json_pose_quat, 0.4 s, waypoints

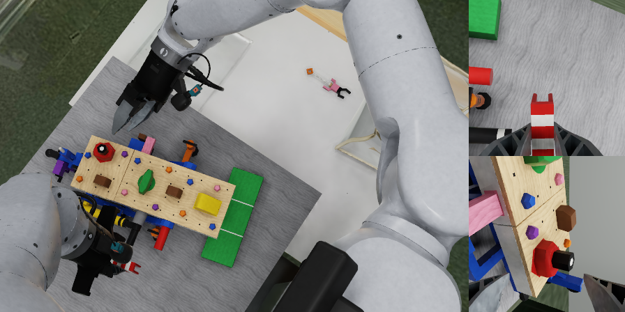R 446 -98 275, 11 89 -45, 4 45 89, 52. L 308 97 270, -36 1 -93, -33 93 14, 15. Camera 124 22 1240, 13 -19 -97, -83 -56 0
{"right": {"position": [0.446, -0.098, 0.275], "rotation": [0.035, 0.045, 0.851, 0.522], "gripper": 0.052}, "left": {"position": [0.308, 0.097, 0.270], "rotation": [0.182, 0.177, -0.967, -0.039], "gripper": 0.015}}

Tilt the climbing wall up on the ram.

{"right": {"position": [0.482, -0.080, 0.252], "rotation": [0.055, 0.088, 0.822, 0.560]}, "left": {"position": [0.377, 0.069, 0.320], "rotation": [0.262, 0.134, -0.956, 0.019], "gripper": 0.000}}
